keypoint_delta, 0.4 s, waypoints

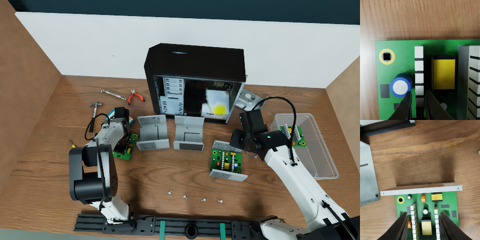R 236 694 301, 0 91 42, 95 12 -27, 28. L -289 818 328, -34 94 7, 25 2 97, 13. Camera 870, 0 87 50, 100 0 0

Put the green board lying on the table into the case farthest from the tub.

R500500500496499501504500499 L500485504495498493502500518
